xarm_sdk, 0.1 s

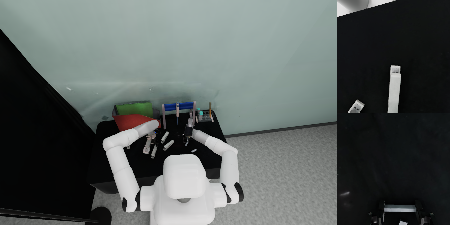R 530 -145 16, 25 -9 -97, -31 -95 1, 48. L 451 164 96, -8 2 -100, 25 97 0, 44. Camera -119 52 1247, 62 -3 -79, -7 -100 -2
right.set_servo_cartesian([529.5, -145.4, 16.2, 179.5, -15.1, -17.7])
right.set_gripper_position(593)
left.set_servo_cartesian([450.5, 163.7, 95.8, 179.9, -4.7, 165.5])
left.set_gripper_position(544)

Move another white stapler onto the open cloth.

right.set_servo_cartesian([528.5, -144.0, 19.2, 179.7, -14.8, -17.9])
right.set_gripper_position(542)
left.set_servo_cartesian([448.4, 158.0, 87.8, 179.9, -5.0, 164.6])
left.set_gripper_position(541)
